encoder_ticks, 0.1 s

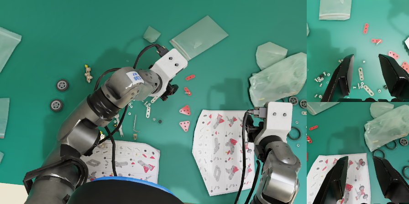R joints -16 -21 -21 -35 8 83 24, 289 -234 101, 73 7 -68, 9 -100 -1, 38. L joints -67 19 -32 16 -48 77 10, 356 -13 83, 41 -38 -83, -67 -74 1, 39. Camera 107 -7 723, 28 4 -96, 15 -99 0
1861,1811,1808,1646,2136,2993,2321,38,1285,2261,1684,2236,1499,2923,2159,39

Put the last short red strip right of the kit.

done
